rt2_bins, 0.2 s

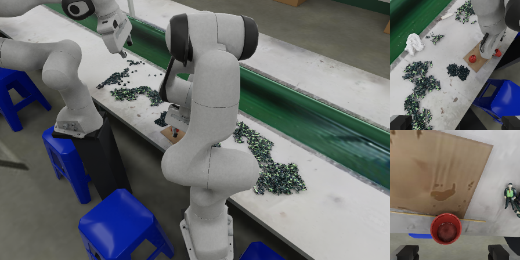R 202 -61 66, -51 -9 -85, 12 -99 4, 61. L 212 237 377, 17 -20 -97, -80 -60 -1, 78. Camera -339 -629 941, 51 46 -73, 67 -74 -1

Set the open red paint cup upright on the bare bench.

0 128 128 128 128 128 129 53 128 128 128 128 128 128 1
